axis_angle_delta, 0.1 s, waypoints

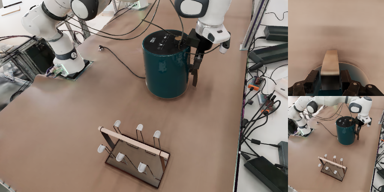R 761 63 129, -12 -2 -99, 5 -100 1, 41. Camera 831 -556 646, -34 56 -75, 91 39 -12

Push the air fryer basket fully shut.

position: -0.1 0.1 0.1; rotation: 0.77 -0.17 -0.61 0.3; gripper: 5.4
